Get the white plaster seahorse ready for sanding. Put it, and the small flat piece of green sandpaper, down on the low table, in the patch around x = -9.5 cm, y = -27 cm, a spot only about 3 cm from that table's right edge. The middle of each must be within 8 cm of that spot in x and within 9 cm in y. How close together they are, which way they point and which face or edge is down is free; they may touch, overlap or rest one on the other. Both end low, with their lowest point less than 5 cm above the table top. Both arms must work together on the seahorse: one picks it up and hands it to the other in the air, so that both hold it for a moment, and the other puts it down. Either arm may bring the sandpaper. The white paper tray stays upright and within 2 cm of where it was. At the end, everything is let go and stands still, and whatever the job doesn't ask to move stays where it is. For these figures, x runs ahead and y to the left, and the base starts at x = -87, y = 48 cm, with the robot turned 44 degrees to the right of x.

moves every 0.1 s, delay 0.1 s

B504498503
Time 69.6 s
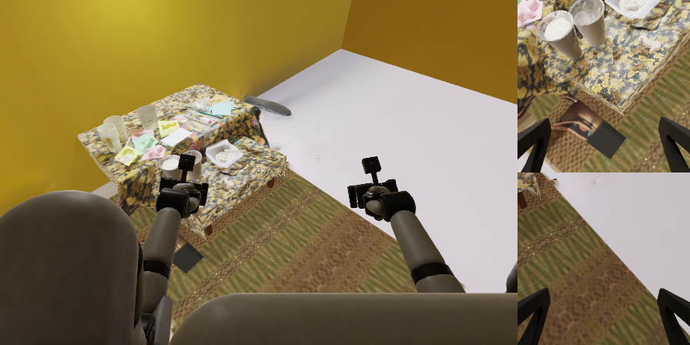C546 R587655386513566574597478503090e577601269 L442654385486566574598522500089e455601268

L502499501 B508495506
L501499501 B513493508
B516491510
B517490510
B517489510
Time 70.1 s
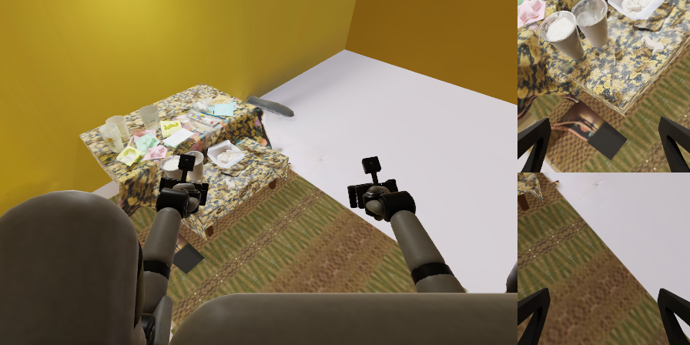C546 R587655386513566574597478503090e577601268 L442654385486566574598522500089e455601268

B517489509
B517489509
B517490510
B517490510
B516490510
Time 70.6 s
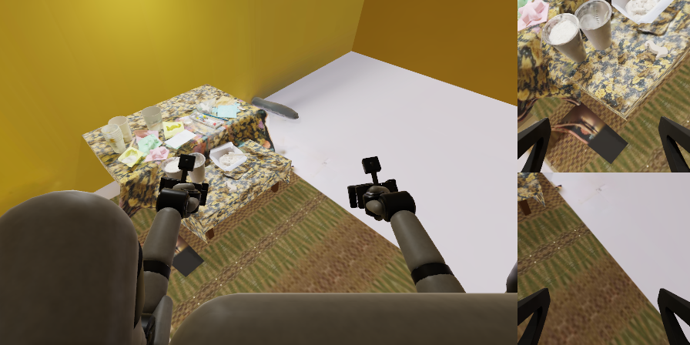C546 R587655386513566574597478503090e577601268 L442654385486566574598522500089e455601268

B516490509
B516489509
B517489510
B517489510
B517489510
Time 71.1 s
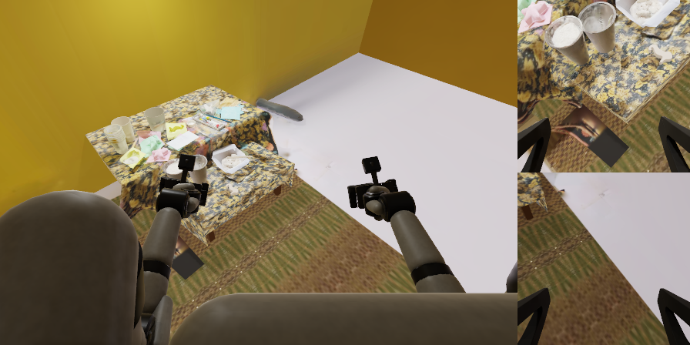C546 R587655386513566574597478503090e577601268 L442654385486566574598522500089e455601268

B517490510
B517490509
B517490509
B517490510
B517489510
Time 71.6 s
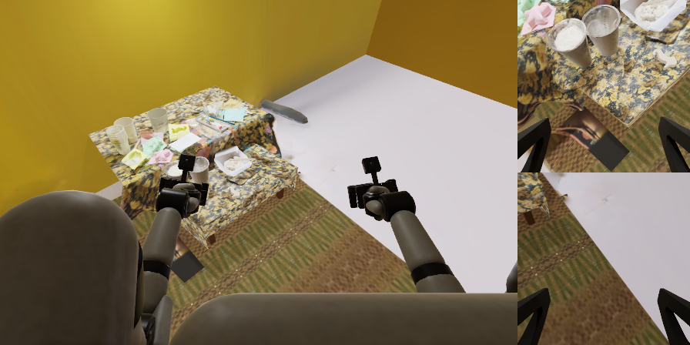C546 R587655386513566574597478503090e577601268 L442654385486566574598522500089e455601268

B517489510
B516489510
B516489510
B516490510
B517490510
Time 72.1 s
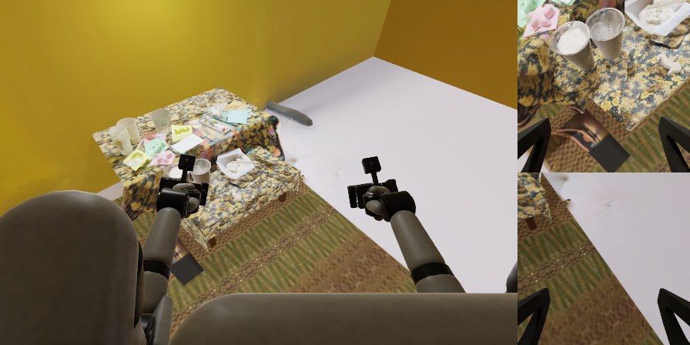C546 R587655386513566574597478503090e577601268 L442654385486566574598522500089e455601268

B517490509
B517489509
B517489510
B517489510
B517489510
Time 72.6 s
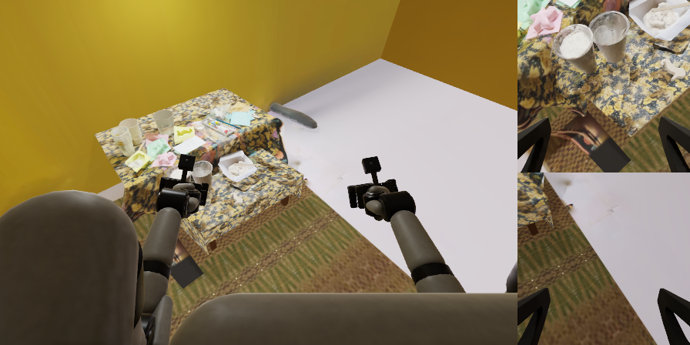C546 R587655386513566574597478503090e577601268 L442654385486566574598522500089e455601268

B517490510
B516490510
B516490510
B516489509
B517489509
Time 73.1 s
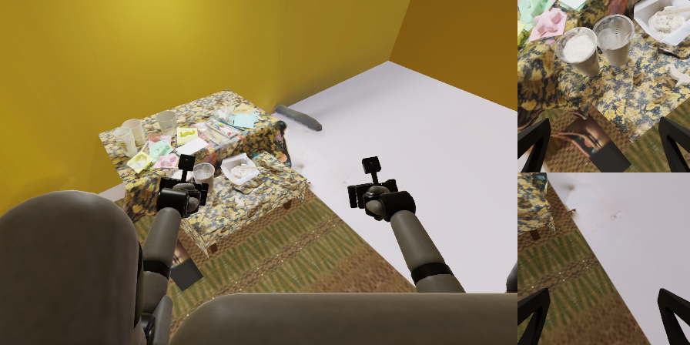C546 R587655386513566574597478503090e577601269 L442654385486566574598522500089e455601268

B517489509
B517489510
B517490510
B517490510
B517490510
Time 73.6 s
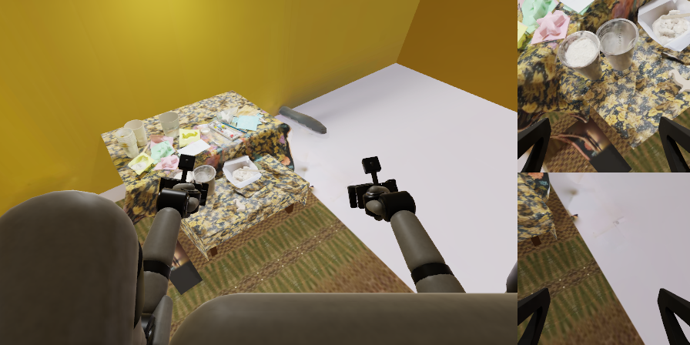C546 R587655386513566574597478503090e577601268 L442654385486566574598522500089e455601268

B516489510
B516489510
B516489510
B517489510
B517489510
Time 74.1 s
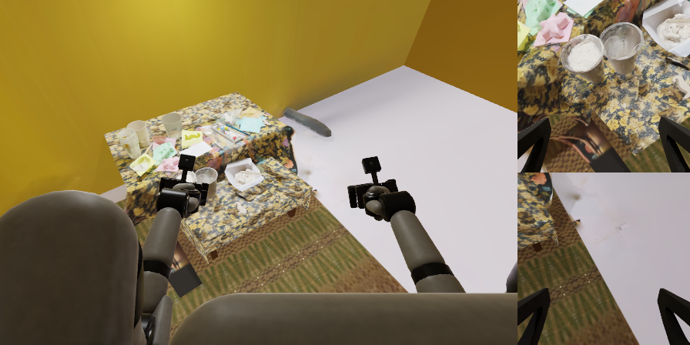C546 R587655386513566574597478503090e577601268 L442654385486566574598522500089e455601268

B517489509
B517490509
B516490509
B516490510
B516489510
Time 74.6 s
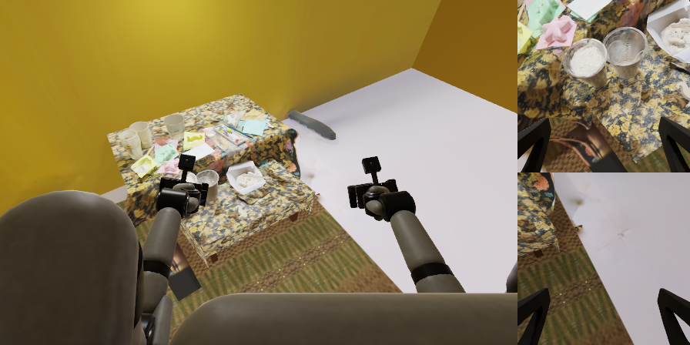C546 R587655386513566574597478503090e577601269 L442654385486566574598522500089e455601268

B517489510
B517489510
B517489510
B517490510
B516490510
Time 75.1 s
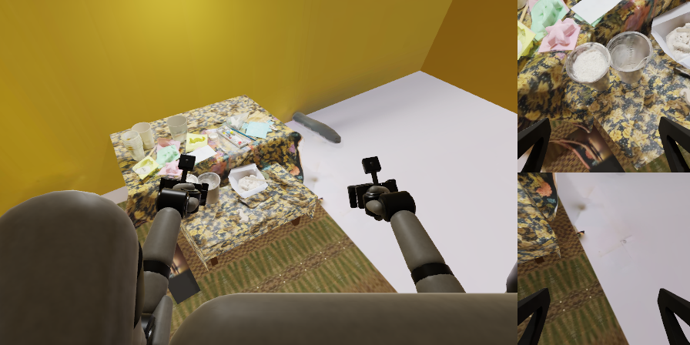C546 R587655386513566574597478503090e577601268 L442654385486566574598522500089e455601268

B516490510
B516489509
B516489509
B517489510
B517489510
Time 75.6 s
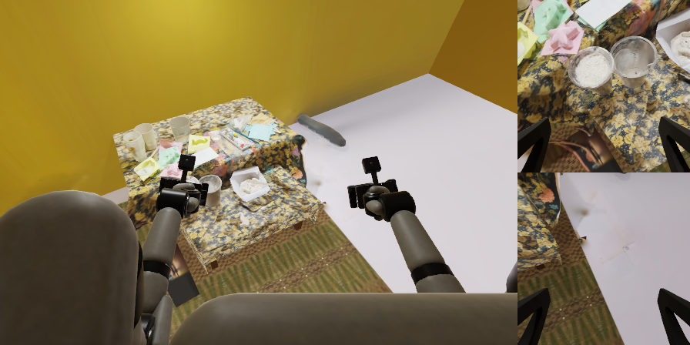C546 R587655386513566574597478503090e577601268 L442654385486566574598522500089e455601268

B517489510
B517489510
B516489510
B516490510
B516490510
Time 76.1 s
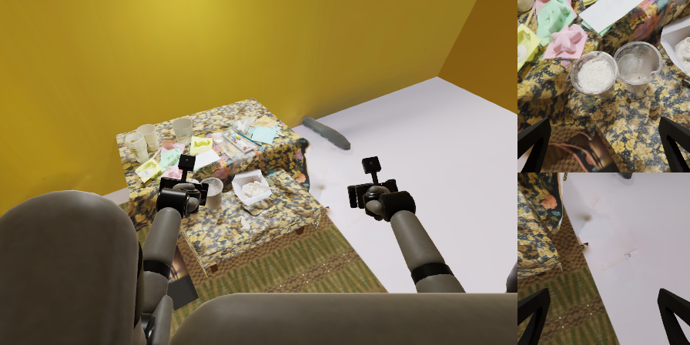C546 R587655386513566574597478503090e577601268 L442654385486566574598522500089e455601268

B516490509
B517489509
B517489510
B517489510
B516489510
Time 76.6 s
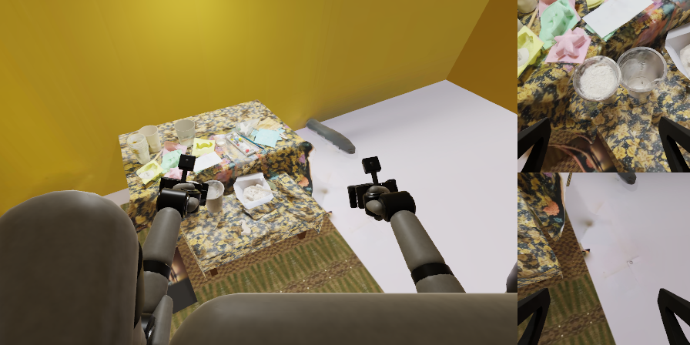C546 R587655386513566574597478503090e577601268 L442654385486566574598522500089e455601268

B516489510
B516489510
B516489509
B517489509
B517490510
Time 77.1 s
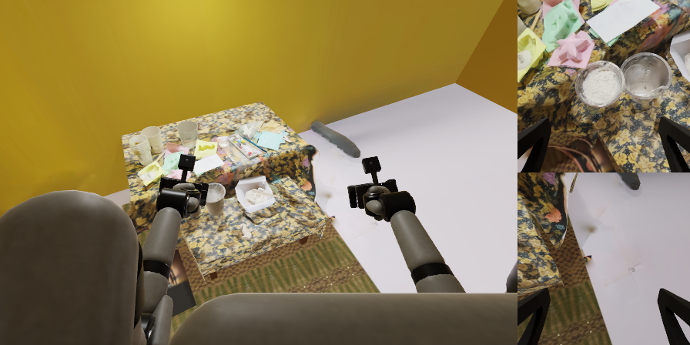C546 R587655386513566574597478503090e577601269 L442654385486566574598522500089e455601268

B517490510
B516490510
B516489510
B516489510
B516489509
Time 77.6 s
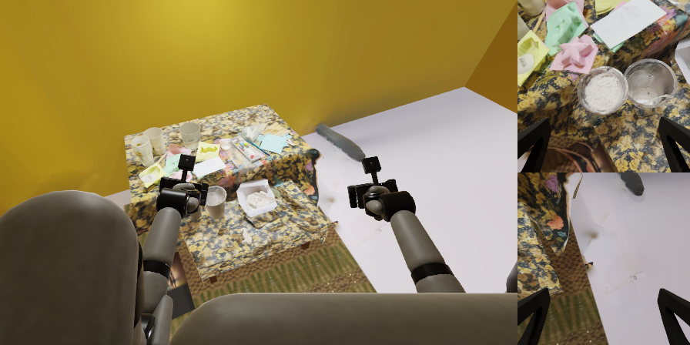C546 R587655386513566574597478503090e577601268 L442654385486566574598522500089e455601268

B516489509
B516489509
B516489510
B517489510
B517489510
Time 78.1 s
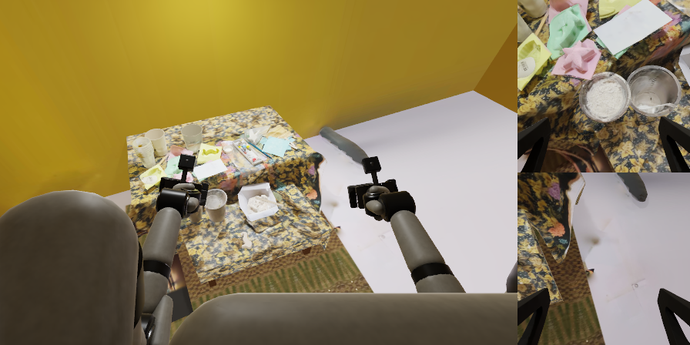C546 R587655386513566574597478503090e577601268 L442654385486566574598522500089e455601268

B517489510
B516490510
B516490510
B516490509
B516489510
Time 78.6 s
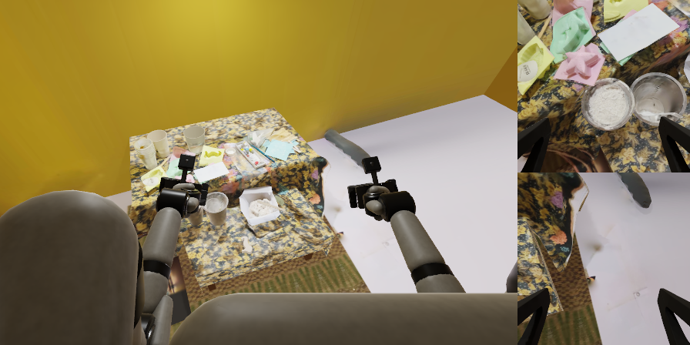C546 R587655386513566574597478503090e577601268 L442654385486566574598522500089e455601268

B516489510
B516489510
B516489510
B516489510
B516489509
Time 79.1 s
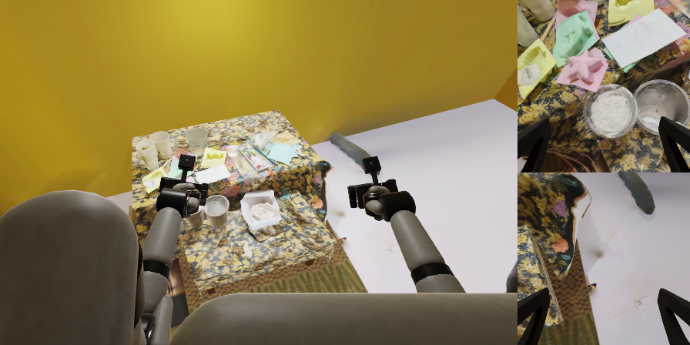C546 R587655386513566574597478503090e577601268 L442654385486566574598522500089e455601268

B517489509
B517489510
B517489510
B516489510
B516489510
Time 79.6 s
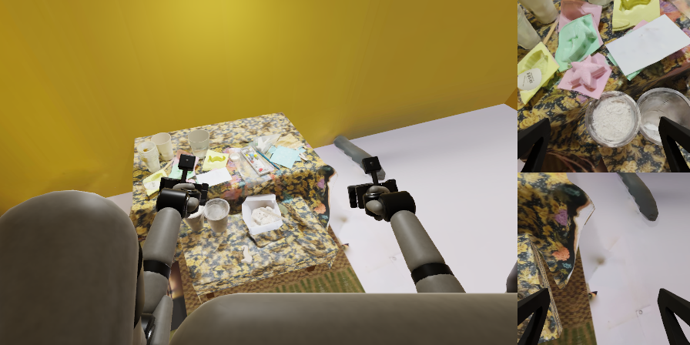C546 R587655386513566574597478503090e577601268 L442654385486566574598522500089e455601268

B516490510
B516490509
B516490509
B516490510
B516489510
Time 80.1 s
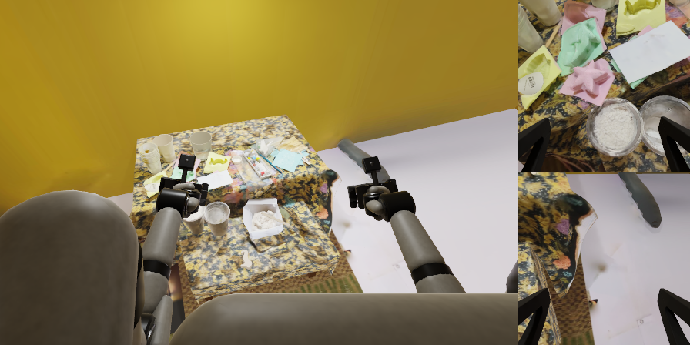C546 R587655386513566574597478503090e577601269 L442654385486566574598522500089e455601268

B517489510
B517489510
B517489510
B516490509
B516490509
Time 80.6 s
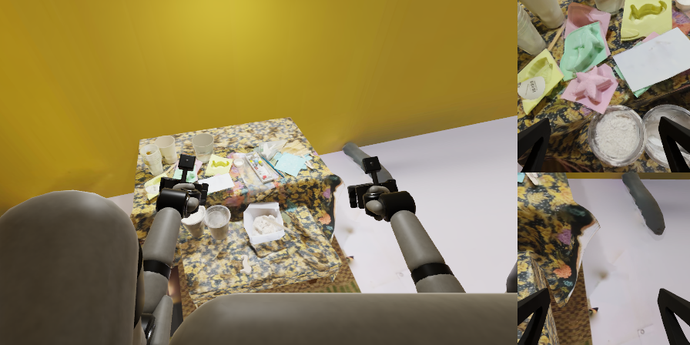C546 R587655386513566574597478503090e577601268 L442654385486566574598522500089e455601268

B516490510
B517490510
B517490510
B517490510
B517491510
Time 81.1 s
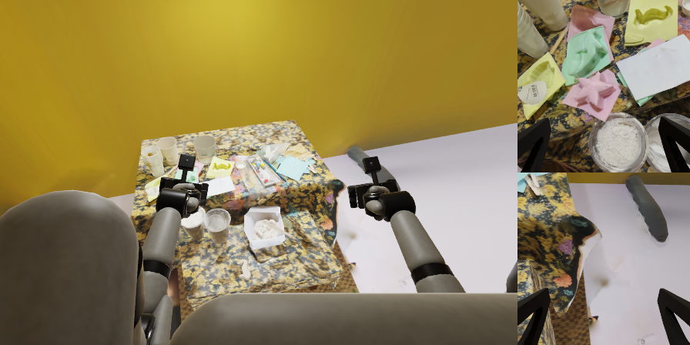C546 R587655386513566574597478503090e577601268 L442654385486566574598522500089e455601268

B517491510
B517491509
B517491509
B517491510
B517491510
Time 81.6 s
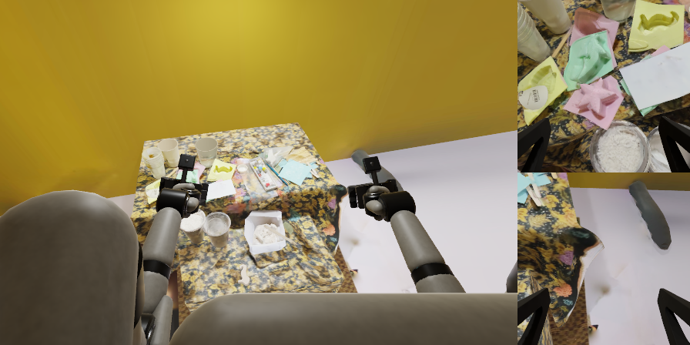C546 R587655386513566574597478503090e577601268 L442654385486566574598522500089e455601268

B517491510
B517491510
B518491509
B518491509
B518491510
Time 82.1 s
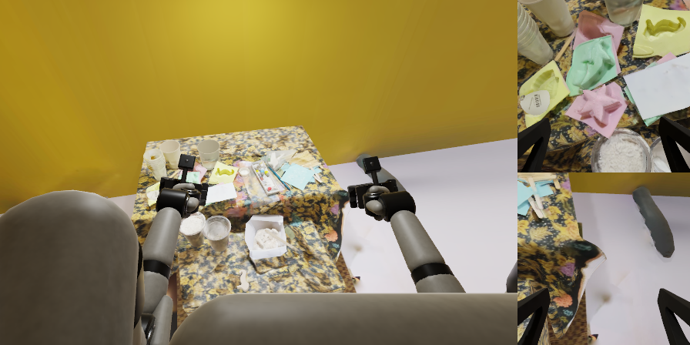C546 R587655386513566574597478503090e577601268 L442654385486566574598522500089e455601268

B517491510
B517491510
B517491510
B517491510
B517491510
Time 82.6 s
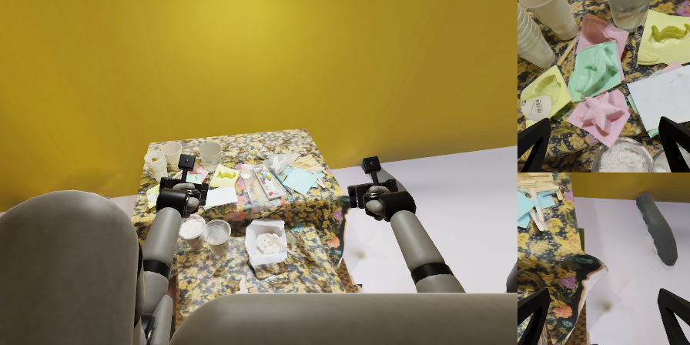C546 R587655386513566574597478503090e577601268 L442654385486566574598522500089e455601268

B517491510
B517491509
B518491509
B518490510
B513493507
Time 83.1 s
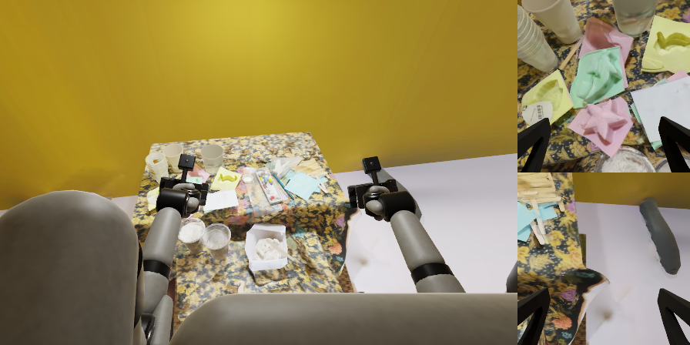C546 R587655386513566574597478503090e577601268 L442654385486566574598522500089e455601268

B509495504
B505498502
hold
hold
hold
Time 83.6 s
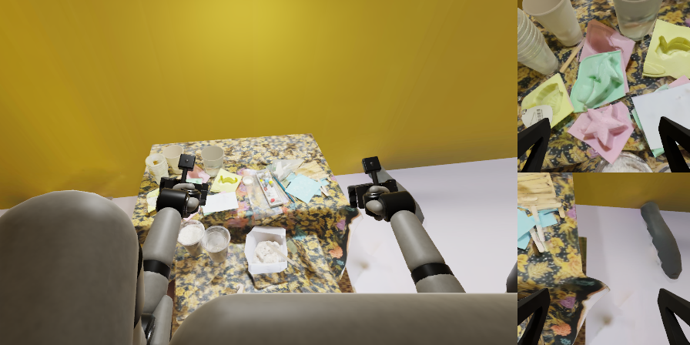C546 R587655386513566574597478503090e577601268 L442654385486566574598522500089e455601267

hold
R490502496500496501460 L508500487500500499475
R481504492500492503460 L516500474500500498475
R474506489500490504468 L519504465499500497488
R484506491499494502489 L513509474
R484504493499494502500 L512506475499500498500e510509476
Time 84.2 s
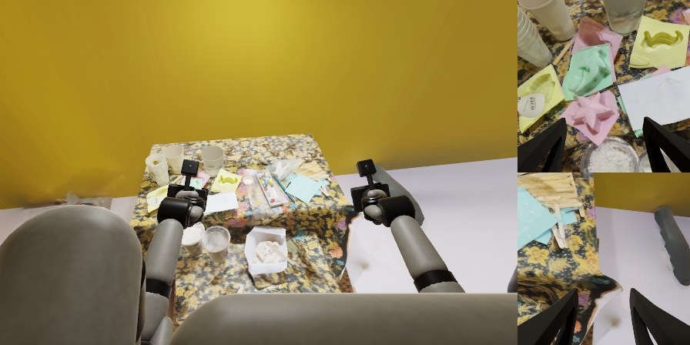C546 R580656383504566575597480512042e578602265 L448653377488565575598519499063e456604259

R479503492500491503500 L516501472500500498500e513510471
R474504490500490504500 L521499468501500496500
R484506491499494502500 L512507475
R484505492500493502500 L512506475
R479502492500491503500 L516502472499500498500
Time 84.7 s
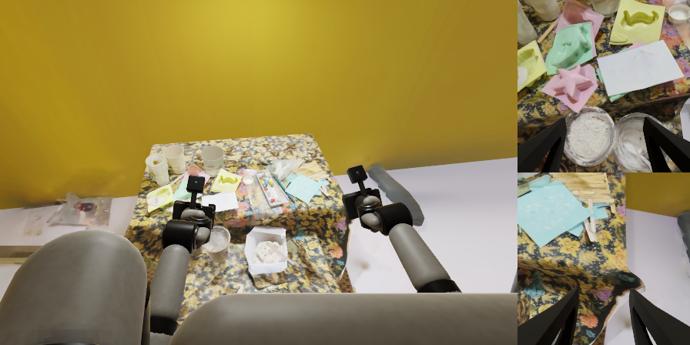C546 R572658380493567574596484524042e580602262 L455654365490566575599515499064e461608246

R474504489500490504500 L521500469500500497500
R483504492500494503500 L511508474e515503476
R484504492500494502500 L513508475499500498500e517502476
R479503491500491503500 L517505472500500497500
R473504489500489504500 L519503469501500497500
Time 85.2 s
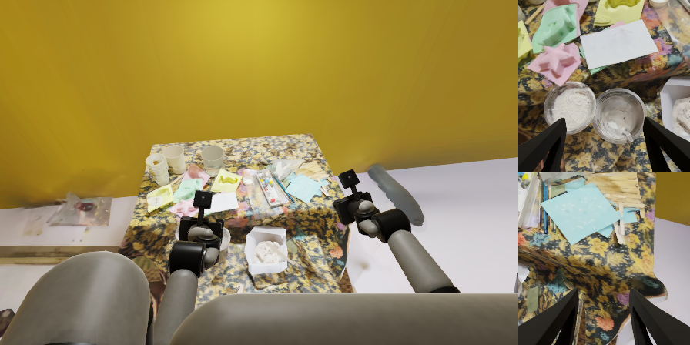C546 R563659376480566573593488536042e582602259 L463655352493566575599512499064e466609234

R484504492499494502500 L514506477
R483504492499494502500 L511508477499500498500
R478502492500491503500 L513507475
R474504489500489504500 L519506471501500498500e512494471
R485503492500494502500 L513509476e511495478
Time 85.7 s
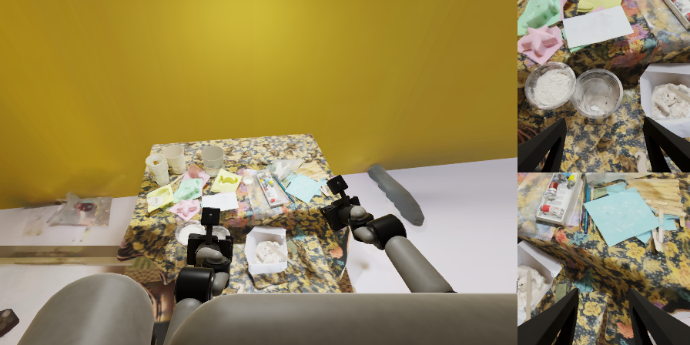C546 R552660372467565568587493549042e584602258 L471657340496565576600508499064e469607223

R485504492500494502500 L511510478500500498500
R479504490500492503500 L515509478502500497500
R476505489500490503500 L517512474501500497500
R485504492500493501500 L512514476
R490505493499495501500 L508509483
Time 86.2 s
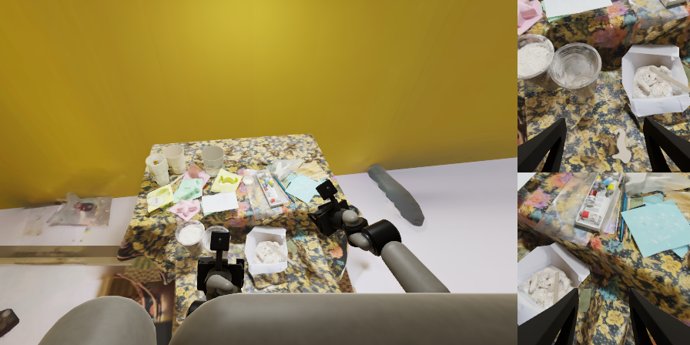C546 R542661368455562564580497559042e584601257 L478663328499565576600503499064e473604212

R490505494499495501500 L508508485500500500500
R488505493500495501500 L509509485500500499500
R490504494500496501500 L507511484
R493502496500496500500 L506508488499501499500
R494503496499497500500 L504506491e494498496
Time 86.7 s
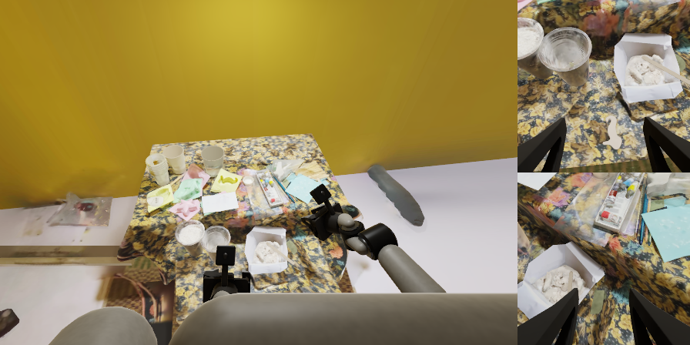C546 R537663365449562560576499565042e584601257 L482666322500565576600501499064e475602208

R495503497500497500500 L504505492
R496502498 L504506492
R495502497500497500500 L505505492
R495502497500497501500 L504506492
R497502499 L503505494
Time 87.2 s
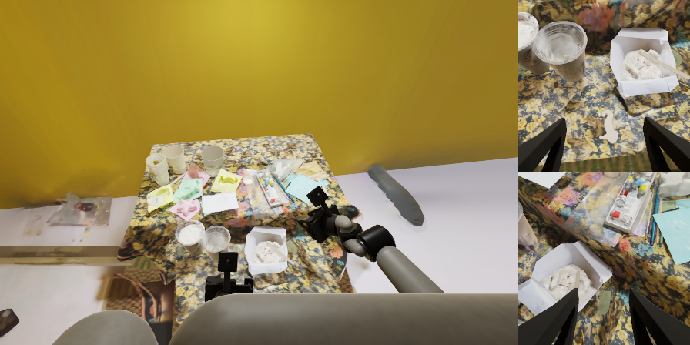C546 R535663364447561558574500567042e584601257 L484667320501565576600501498064e474601206

R499502499 L501503496
L501502498
L501501498
L500502498
L500502498
L500501499
hold
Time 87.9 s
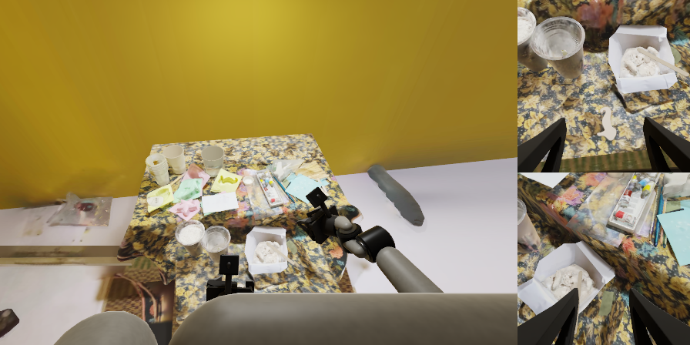C546 R534664364446561558573500568042e584602257 L484668319501565576600501498064e474601206

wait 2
R500508500e501507500 L500508499e501507499
R501515500e501514500 L500515499e501514499
R501521499e500520500 L500520500e501520500
R501524499e500522499 L500521501e500522500
R501523499e500522500 L500522501e500522500
R501524499e500522500 L500522501e500522500
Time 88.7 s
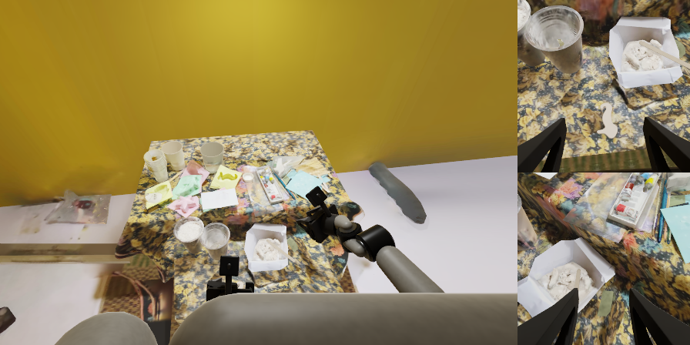C546 R534663364446561558573500569042e585601257 L484668318501565576600501498064e474600205

R501524499e500522499 L500522501e500522500
R501524499e500523499 L500521502e500523500
R500523499e500523499 L500521502e500523500
R501523499e500522500 L500521501e500522500
R501523499e500522500 L500521501e500522500
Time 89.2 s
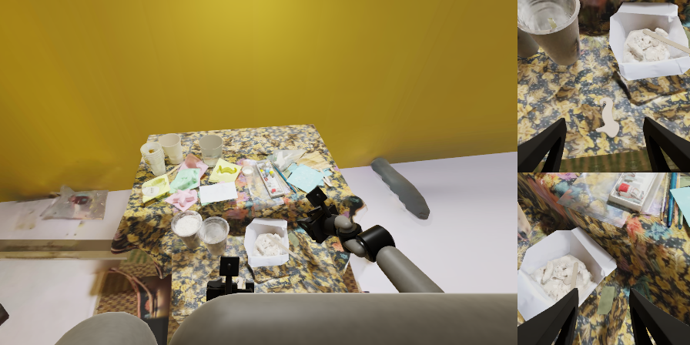C546 R534664364446561558573500569042e585601257 L484668318501565576600501498064e474600205

R500523499e500522500 L500521501e500522500
R500523499e500523500 L500521502e500523500
R500523499e500523499 L500521502e500523500
R501523500e500523500 L500522501e500522500
R501523500e500522500 L500521501e500522500
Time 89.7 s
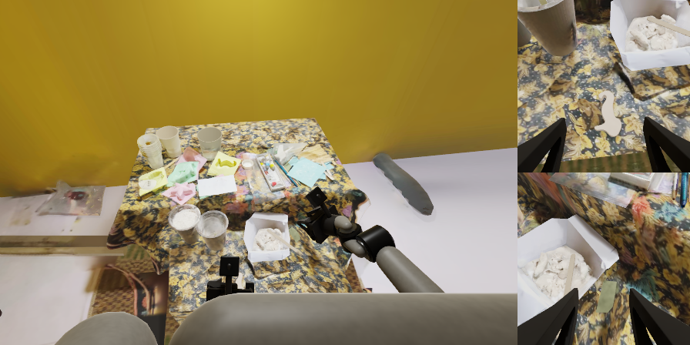C546 R534664364446561557573500569042e585601257 L484668318501565576600501498064e474600205

R501522500e500522500 L500521501e500522500
R501522500e500523499 L500521501e500522500
R500516500e500517500 L500516501e500516500
R501511499e500511500 L500510501e500510500
R501506500e500506500 L500505501e500506500
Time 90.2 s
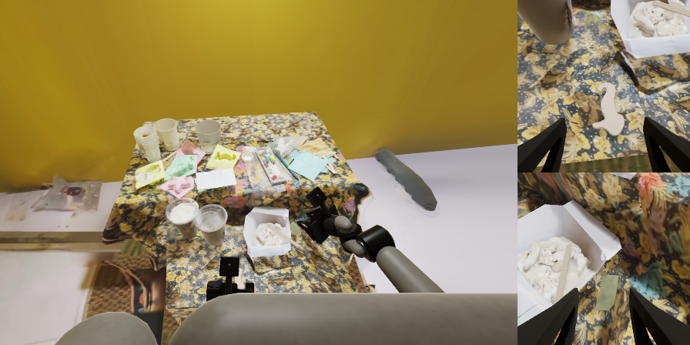C546 R534664364446561557573500569042e585601257 L484669318501565576600501498064e474600205

R500505500e500506500 L500503501e500505499
R501505500e500506500 L500504500e500506499
R500504500e501507499 L500504500e500507499
R500504500e500507499 L500504501e500507499
R499503500e500506500 L500502502e500505500
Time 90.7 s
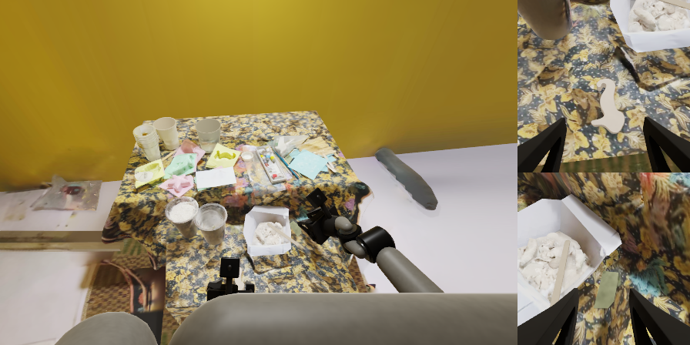C546 R534664364446561557572500569042e585601257 L485669317501566575600501498064e474601205

R500503500e500506500 L500503501e500505500
R500504501e500506500 L500503501e500506499
R500504501e501507500 L500504500e500507499
R500504500e501508500 L500504501e500508499
R500504501e500508499 L500503502e500507499
R501505500e500506500 L500503501e500505500
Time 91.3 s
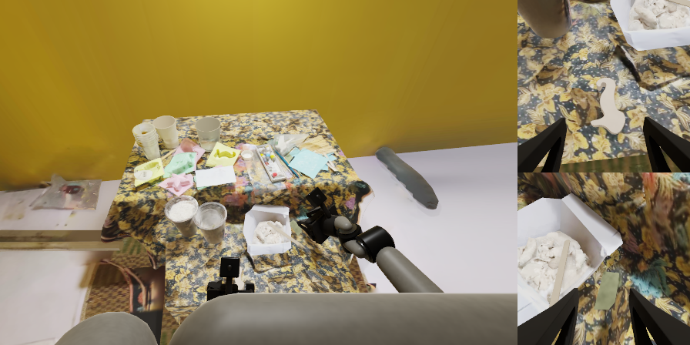C546 R534664364445561557572500569042e585601257 L485669317501565576600501498064e474600205

R500504500e500505500 L500503501e500505499
R501505499e501506500 L500503501e500506499
R501505500e501507499 L500505500e500507499
R500503501e501508500 L500504500e500507498
R500503501e500506500 L500503501e500506499
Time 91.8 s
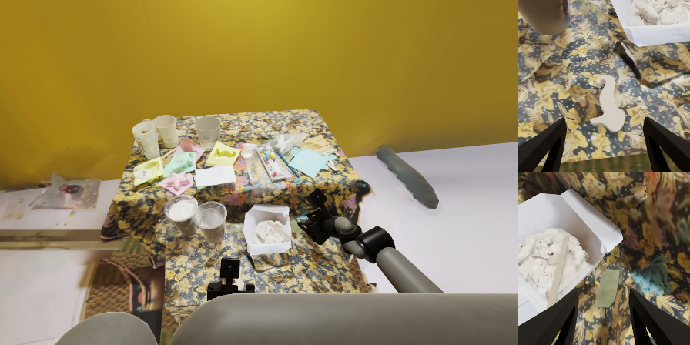C546 R534664364446561557572500569042e585601257 L485669317501566576600501498064e474600205

R501502500e500503500 Le500503500
Re500502500 Le500502500
Re500502500 Le500502500
Re500502499 Le500502500
hold
hold
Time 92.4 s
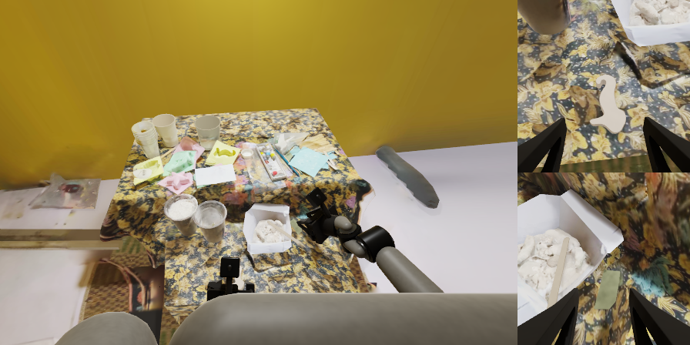C546 R534664364445561557572500569042e584601258 L485669317501565576600501498064e474601206

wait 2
R501513502499499500500 L501510504501499499500
R502524504499498500500 L502518507
R502521503 L501517505
R496513506 L501512506
R494511509 L501512507
